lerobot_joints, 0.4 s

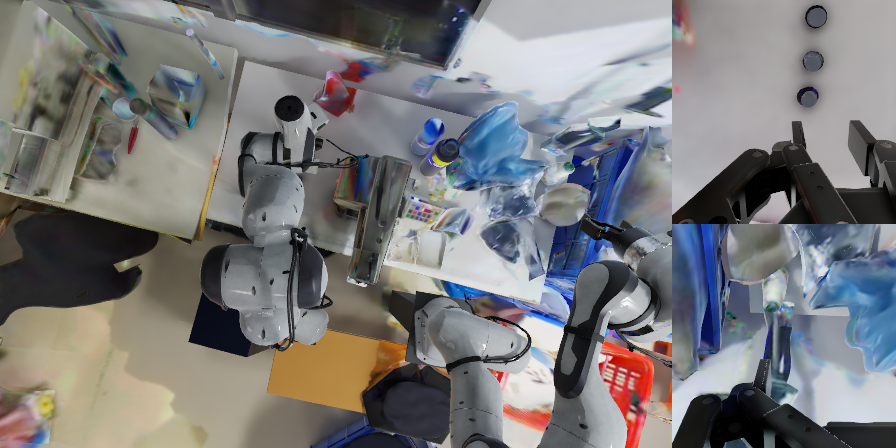R joints -10 -52 -26 -149 -7 126 -30, 341 -473 374, 49 0 -87, 0 100 1, 88. L joints -25 1 31 -144 -2 146 6, 460 303 82, 0 0 -100, 0 100 0, 36. Camera 145 144 1326, 8 1 -100, 18 -98 0
{"right_j1.pos": -9.7, "right_j2.pos": -52.1, "right_j3.pos": -26.4, "right_j4.pos": -149.1, "right_j5.pos": -7.5, "right_j6.pos": 126.3, "right_j7.pos": -30.1, "right_grip.pos": 100, "left_j1.pos": -24.8, "left_j2.pos": 1.0, "left_j3.pos": 31.4, "left_j4.pos": -144.2, "left_j5.pos": -2.1, "left_j6.pos": 145.5, "left_j7.pos": 6.1, "left_grip.pos": 41}

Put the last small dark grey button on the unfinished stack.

{"right_j1.pos": -9.7, "right_j2.pos": -52.1, "right_j3.pos": -26.4, "right_j4.pos": -149.1, "right_j5.pos": -7.5, "right_j6.pos": 126.3, "right_j7.pos": -30.1, "right_grip.pos": 100, "left_j1.pos": -24.8, "left_j2.pos": -3.6, "left_j3.pos": 31.8, "left_j4.pos": -144.1, "left_j5.pos": 2.4, "left_j6.pos": 141.1, "left_j7.pos": 2.9, "left_grip.pos": 40}
